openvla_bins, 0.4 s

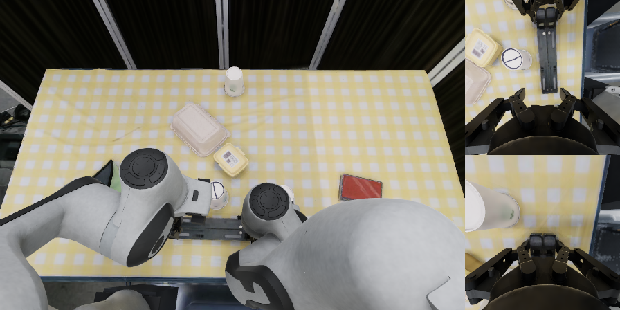R 64 207 799, 0 39 92, -3 92 -39, 57. L -128 143 725, 0 38 92, -11 92 -38, 78. Camera 841, -1 -38 -92

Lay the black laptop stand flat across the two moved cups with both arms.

134 127 130 129 134 143 50 128 128 128 128 128 128 235
